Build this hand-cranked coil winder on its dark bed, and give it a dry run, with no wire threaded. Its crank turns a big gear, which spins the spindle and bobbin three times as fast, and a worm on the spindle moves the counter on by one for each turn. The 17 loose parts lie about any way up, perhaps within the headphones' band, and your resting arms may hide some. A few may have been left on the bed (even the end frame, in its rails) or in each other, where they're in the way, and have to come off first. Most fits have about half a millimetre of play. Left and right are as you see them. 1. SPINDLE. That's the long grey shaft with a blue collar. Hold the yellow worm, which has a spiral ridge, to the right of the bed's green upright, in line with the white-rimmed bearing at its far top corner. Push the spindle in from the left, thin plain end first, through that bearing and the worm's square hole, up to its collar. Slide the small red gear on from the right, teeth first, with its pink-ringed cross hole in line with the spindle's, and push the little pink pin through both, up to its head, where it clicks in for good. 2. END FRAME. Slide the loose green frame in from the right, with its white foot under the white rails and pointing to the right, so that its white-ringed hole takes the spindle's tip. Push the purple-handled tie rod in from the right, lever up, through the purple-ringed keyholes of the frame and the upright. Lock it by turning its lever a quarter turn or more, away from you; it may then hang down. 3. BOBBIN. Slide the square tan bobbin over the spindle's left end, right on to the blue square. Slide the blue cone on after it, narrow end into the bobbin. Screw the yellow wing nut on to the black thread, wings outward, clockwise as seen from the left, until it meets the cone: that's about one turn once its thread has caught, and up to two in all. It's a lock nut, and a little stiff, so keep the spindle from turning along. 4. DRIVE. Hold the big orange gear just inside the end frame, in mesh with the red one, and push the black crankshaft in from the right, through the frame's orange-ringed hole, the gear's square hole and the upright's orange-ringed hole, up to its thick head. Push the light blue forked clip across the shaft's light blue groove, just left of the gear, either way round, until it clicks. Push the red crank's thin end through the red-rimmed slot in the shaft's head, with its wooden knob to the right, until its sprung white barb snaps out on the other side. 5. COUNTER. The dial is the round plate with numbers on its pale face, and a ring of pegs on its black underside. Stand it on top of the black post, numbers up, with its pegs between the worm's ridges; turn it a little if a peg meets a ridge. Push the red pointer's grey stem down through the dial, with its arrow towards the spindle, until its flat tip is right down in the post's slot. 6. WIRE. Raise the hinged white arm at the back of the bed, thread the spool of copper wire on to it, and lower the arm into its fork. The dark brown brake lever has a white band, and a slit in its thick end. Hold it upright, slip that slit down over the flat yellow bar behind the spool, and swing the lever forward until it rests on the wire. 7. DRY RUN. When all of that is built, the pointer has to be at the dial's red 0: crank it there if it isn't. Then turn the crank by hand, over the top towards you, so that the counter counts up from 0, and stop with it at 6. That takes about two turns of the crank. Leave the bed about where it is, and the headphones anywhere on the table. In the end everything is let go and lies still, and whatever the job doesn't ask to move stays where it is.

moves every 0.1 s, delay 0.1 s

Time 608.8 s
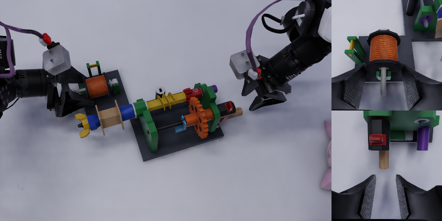C562 R554659340440577480467499594032 L469664350591528530531499405056

hold
hold
hold
hold
hold
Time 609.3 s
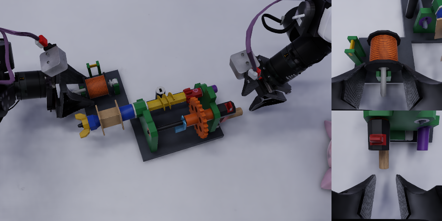C562 R554659340440577480467499594032 L469664350592525530531499405056

hold
hold
hold
hold
L500500501501500500514
